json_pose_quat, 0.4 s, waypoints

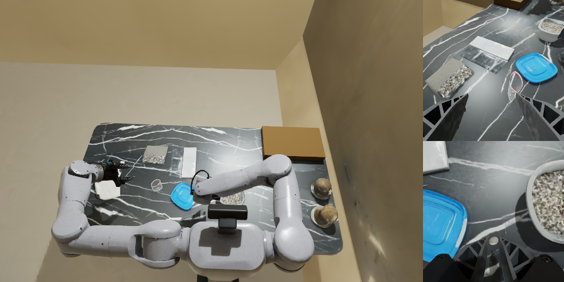R 298 79 86, 25 -3 -97, -17 -99 -1, 10. L 370 448 183, 39 -63 -67, -85 -52 0, 58. Camera -154 38 1305, 54 2 -84, 4 -100 0
{"right": {"position": [0.298, 0.079, 0.086], "rotation": [0.005, 0.988, -0.085, 0.128], "gripper": 0.010}, "left": {"position": [0.370, 0.448, 0.183], "rotation": [0.198, 0.798, -0.445, 0.356], "gripper": 0.058}}

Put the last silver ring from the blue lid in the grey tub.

{"right": {"position": [0.316, -0.025, 0.092], "rotation": [0.010, 0.988, -0.076, 0.136], "gripper": 0.000}}
